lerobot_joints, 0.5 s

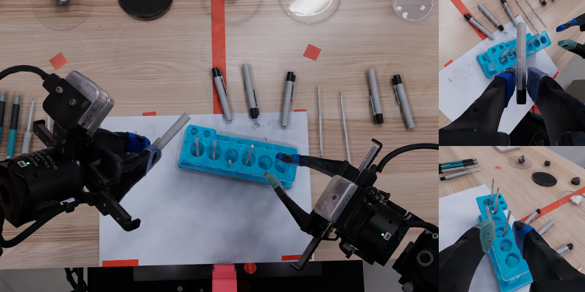R joints -11 49 -44 92 14 8 25, 207 -61 129, 58 77 -27, 81 -58 9, 18. L joints 12 -32 2 116 -61 -21 66, 223 76 184, 30 -70 -64, -63 -65 43, 10. Camera 157 8 698, 13 -1 -99, -3 -100 0
{"right_j1.pos": -11.5, "right_j2.pos": 48.7, "right_j3.pos": -43.7, "right_j4.pos": 92.1, "right_j5.pos": 13.7, "right_j6.pos": 8.2, "right_j7.pos": 25.4, "right_grip.pos": 19, "left_j1.pos": 12.3, "left_j2.pos": -32.2, "left_j3.pos": 1.6, "left_j4.pos": 116.1, "left_j5.pos": -61.5, "left_j6.pos": -20.7, "left_j7.pos": 66.1, "left_grip.pos": 10}

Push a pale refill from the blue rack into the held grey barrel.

{"right_j1.pos": -13.4, "right_j2.pos": 45.2, "right_j3.pos": -43.4, "right_j4.pos": 88.0, "right_j5.pos": 19.1, "right_j6.pos": 8.4, "right_j7.pos": 25.8, "right_grip.pos": 18, "left_j1.pos": 12.3, "left_j2.pos": -32.2, "left_j3.pos": 1.6, "left_j4.pos": 116.1, "left_j5.pos": -61.5, "left_j6.pos": -20.7, "left_j7.pos": 66.1, "left_grip.pos": 0}
